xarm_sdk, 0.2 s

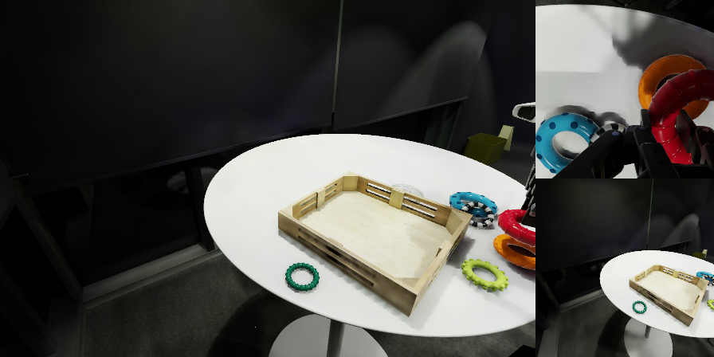R 388 -68 78, 1 -1 -100, -42 91 -2, 30. Camera 279 551 396, 77 -42 -48, -49 -87 -4
arm.set_servo_cartesian([388.0, -68.3, 77.9, -179.1, 0.3, -154.9])
arm.set_gripper_position(291)

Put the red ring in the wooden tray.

arm.set_servo_cartesian([430.4, 10.1, 100.5, -180.2, 0.3, -154.9])
arm.set_gripper_position(2)
